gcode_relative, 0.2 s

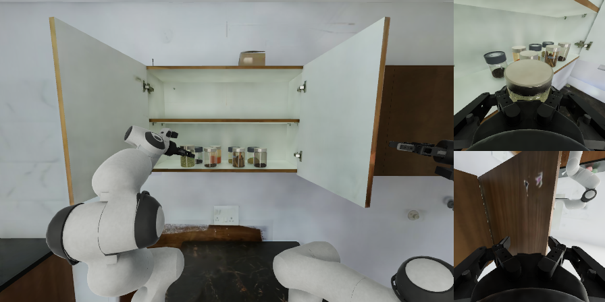R 28 -579 853, 51 85 12, -86 51 0, 85. L 414 199 761, 68 -61 -39, -67 -74 -2, 78. Camera -577 21 919, 99 -3 -14, -3 -100 0

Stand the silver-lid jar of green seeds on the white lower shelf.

T1 G91 G1 X24.0 Y9.3 Z0.7 A0.3 B0.5 C1.4 S85.0
T2 G91 G1 X44.3 Y9.4 Z-3.2 A0.1 B-0.1 C4.9 S51.0
